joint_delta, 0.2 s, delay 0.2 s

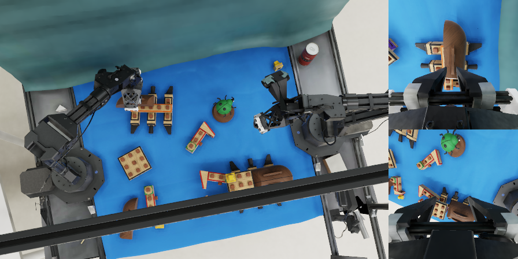R joints -8 -35 29 0 75 78, 23 -223 265, 6 30 -95, 24 -93 -28, 66. L joints 42 8 16 -4 70 -124, 232 193 119, -6 4 -100, 98 -21 -7, 18. Camera -193 47 1399, 20 -3 -98, -18 -98 0

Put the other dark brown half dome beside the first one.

R500500500500500500501 L359442497503539504501
